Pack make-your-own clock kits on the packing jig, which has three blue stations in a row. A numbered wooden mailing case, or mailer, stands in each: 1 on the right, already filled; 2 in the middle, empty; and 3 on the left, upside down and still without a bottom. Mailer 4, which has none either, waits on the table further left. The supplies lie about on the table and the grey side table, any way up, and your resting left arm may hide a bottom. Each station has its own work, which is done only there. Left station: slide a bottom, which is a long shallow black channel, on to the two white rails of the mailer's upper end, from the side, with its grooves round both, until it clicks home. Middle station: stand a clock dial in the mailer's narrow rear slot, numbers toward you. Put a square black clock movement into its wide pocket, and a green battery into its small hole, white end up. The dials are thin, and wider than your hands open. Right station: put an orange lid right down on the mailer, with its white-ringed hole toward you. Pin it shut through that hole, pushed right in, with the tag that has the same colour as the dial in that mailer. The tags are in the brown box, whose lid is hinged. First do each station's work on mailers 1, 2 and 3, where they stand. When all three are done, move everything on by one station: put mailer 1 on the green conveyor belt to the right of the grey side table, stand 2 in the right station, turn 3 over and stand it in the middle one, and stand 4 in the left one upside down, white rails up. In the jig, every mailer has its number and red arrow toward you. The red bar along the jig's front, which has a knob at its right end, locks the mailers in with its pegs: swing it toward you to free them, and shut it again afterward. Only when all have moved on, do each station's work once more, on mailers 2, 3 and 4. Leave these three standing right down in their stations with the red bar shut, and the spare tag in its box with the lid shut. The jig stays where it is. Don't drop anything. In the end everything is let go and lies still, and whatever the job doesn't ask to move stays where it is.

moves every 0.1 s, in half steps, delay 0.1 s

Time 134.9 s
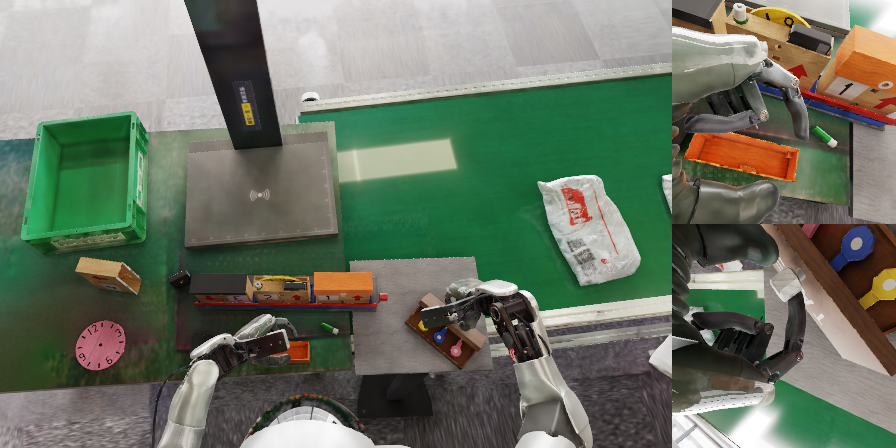C564 R573797325502589454455541579019e605755261 L469785306574561470468493406035e412771232

R511496511491500507490e513472523
R511496511493500507490
R511496511493502507490
R511498511493502507490
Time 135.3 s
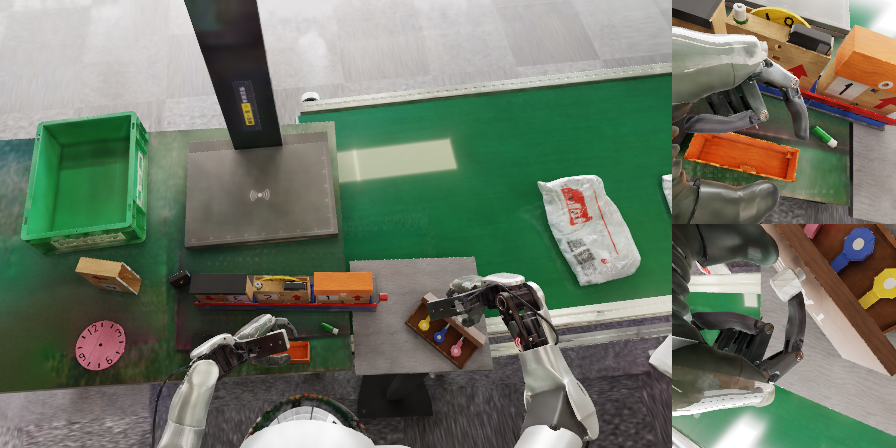C564 R574797327496585448452544576019e607751265 L469785306574561470468493406035e412771232

R509498509491500507490
R507498509493500505490
R507498509493500505490e506476519
R507498509493500505490e507474521
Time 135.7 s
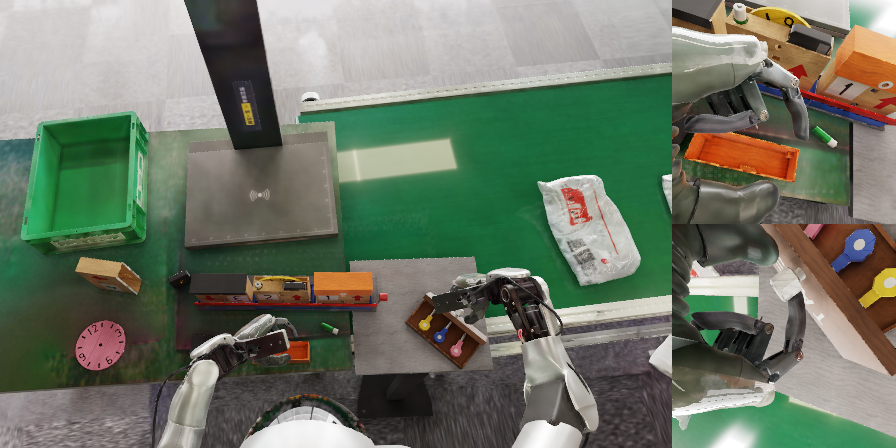C564 R576796328490581442449546573019e606748269 L469785306574561470468493406035e412771232

R509498509493500505490
R509500509493500507490
R509500509493500507490
R509500509493500505490
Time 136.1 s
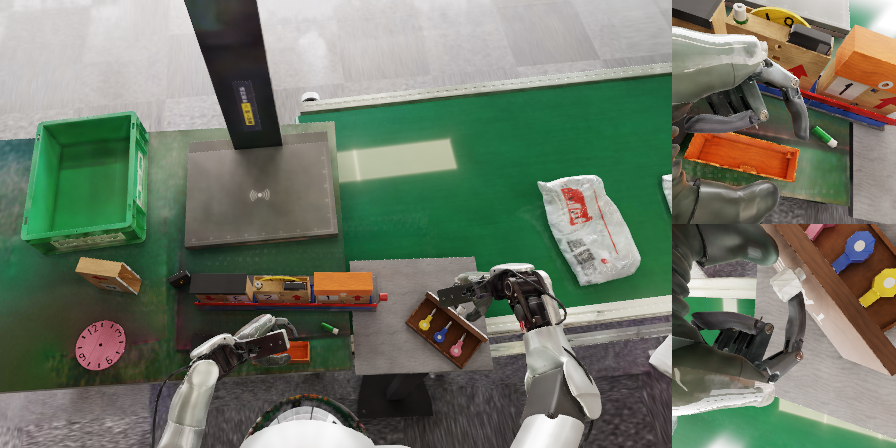C564 R577796330486577438447547570019e606744273 L469785306574561470468493406035e412771232

R507500505
R504500504e505488506
Re506490503
hold
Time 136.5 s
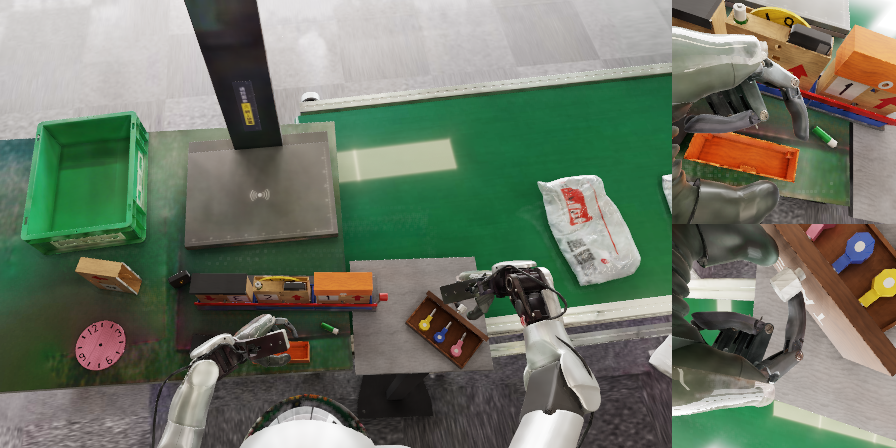C564 R577796330485575436446548569019e605742275 L469785306574561470468493406035e412771232

hold
hold
hold
hold
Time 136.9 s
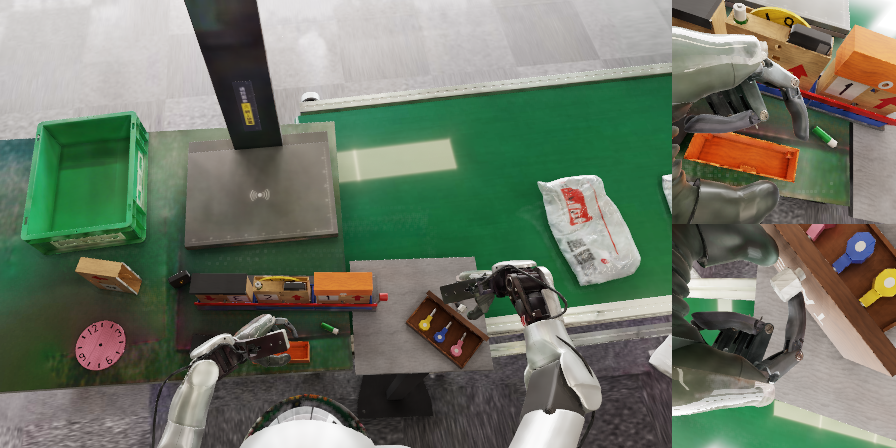C564 R578796330485575436446548569019e605742275 L469785306574561470468493406035e412771232

R500500502500502500528
R500500500500500500528
R500500500500500500521
R498498500500500502506
hold
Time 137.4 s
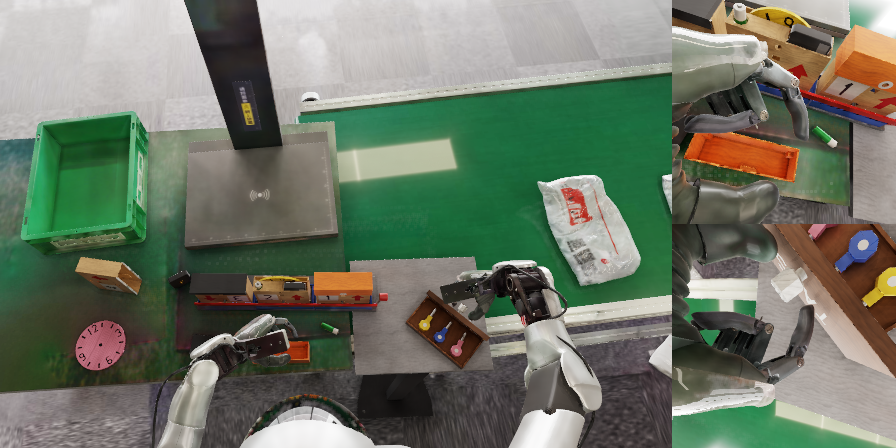C564 R578796330485575436446548569039e605742275 L469785306574561470468493406035e412771232

hold
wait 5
R500490502
R499478506502500498500
R499470510
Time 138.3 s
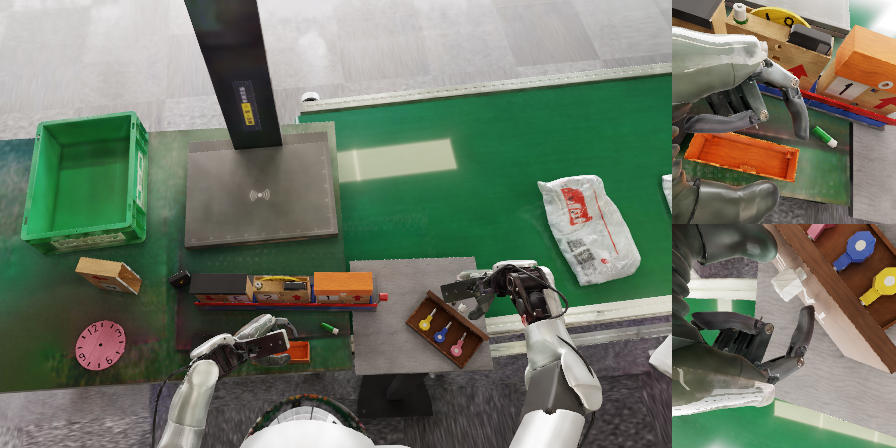C564 R578794331485576436447548570039e606741275 L469785306574561470468493406035e412771232

R499470510504502498500
R501470508
R501472506e514478502
R501482506e513476505
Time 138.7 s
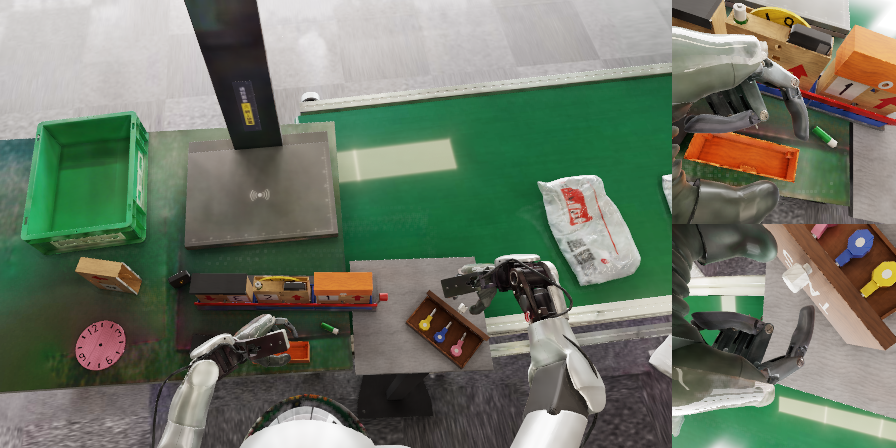C564 R577789332484576437447547571039e607740275 L469785306574561470468493406035e412771232

R494484505517506492513
R482486500529514487513
R489498489517508492509
R486506483513506492500
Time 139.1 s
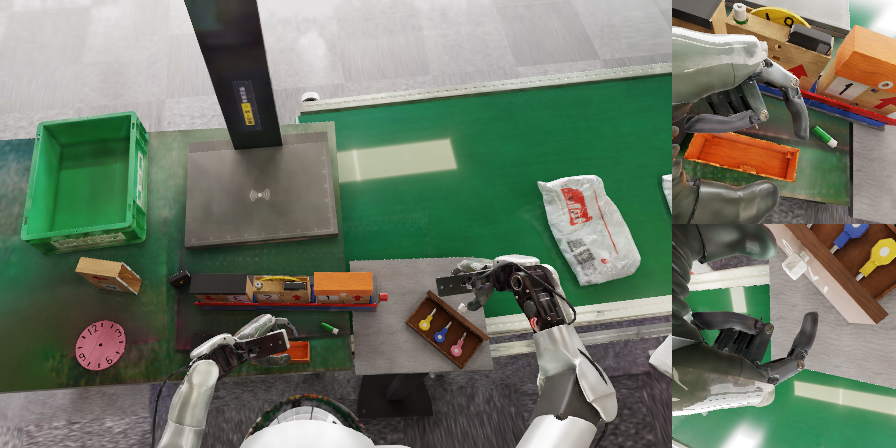C564 R575785334485584448454540579049e611740271 L469785306574561470468493406035e412771232

R477502491519510490500
R476504487519510492500
R476508485517510492500e514512468
R474508485519510490500e512512468
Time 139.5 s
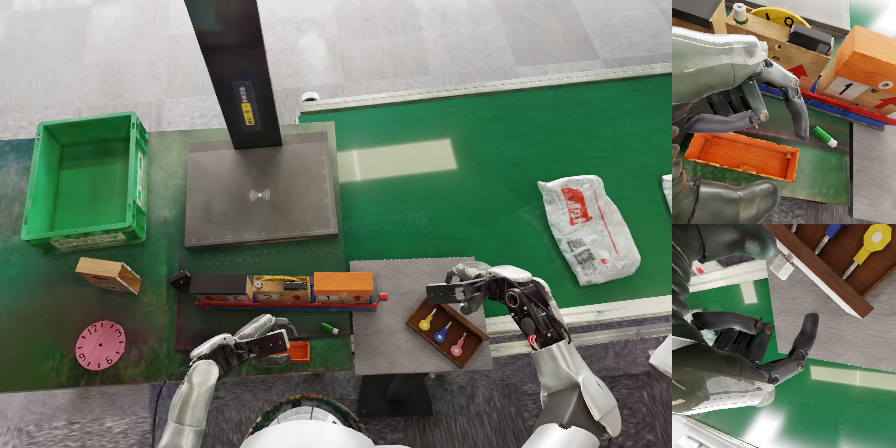C564 R571785333487592462462531587050e613744265 L469785306574561470468493406035e412771232

R476506485519508490500
R474508485521508490500
R474510487523510489500
R476510487517508492500
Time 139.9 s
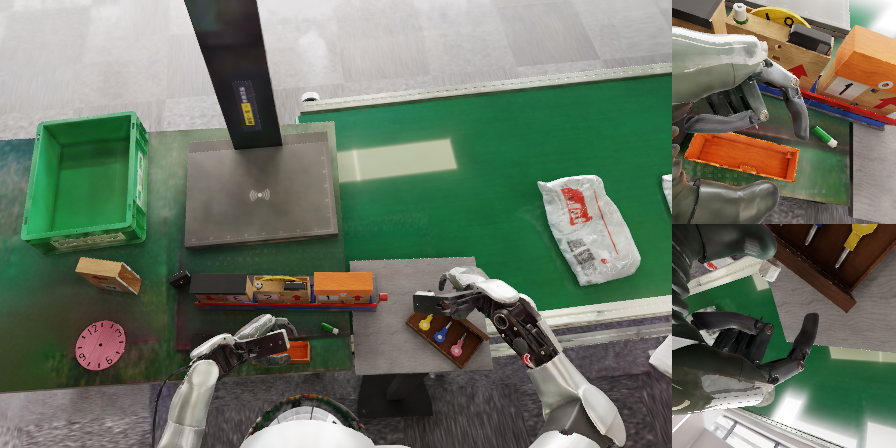C564 R565785331493598480472517595050e614747259 L469785306574561470468493406035e412771232

R479516488521510490500
R479522494529514487500
R483524490515508492500
R491520491504502498500e484526484
